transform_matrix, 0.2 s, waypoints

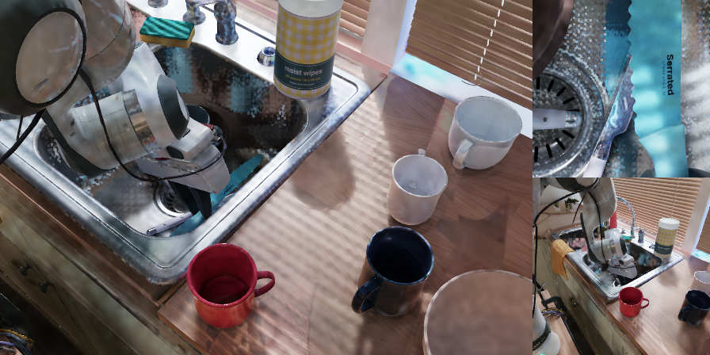R 475 62 -126, 1 -34 -94, 5 -94 34, 25. Camera 75 -394 716, 50 38 -78, 61 -79 0
matrix: 0.999 0.048 0.006 0.475 0.047 -0.939 -0.340 0.062 -0.010 0.340 -0.940 -0.126; gripper: 0.025

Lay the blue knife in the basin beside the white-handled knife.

matrix: 0.999 0.050 0.016 0.473 0.052 -0.939 -0.340 0.065 -0.002 0.341 -0.940 -0.141; gripper: 0.000
